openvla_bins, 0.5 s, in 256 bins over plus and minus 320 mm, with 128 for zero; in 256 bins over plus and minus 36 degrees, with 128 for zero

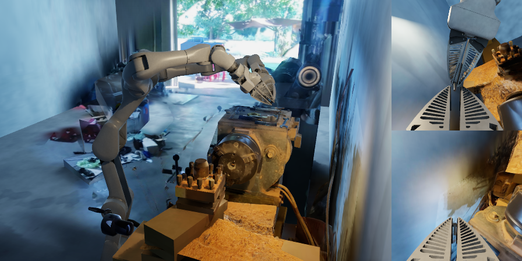R 347 -135 1594, 75 57 34, -66 65 37, 9. L 353 -151 1634, 8 65 -75, -84 45 31, 21. Base. Camera 905, 0 -94 -34

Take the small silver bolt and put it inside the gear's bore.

128 128 128 128 128 128 6 128 129 126 128 127 129 34 128 128 128
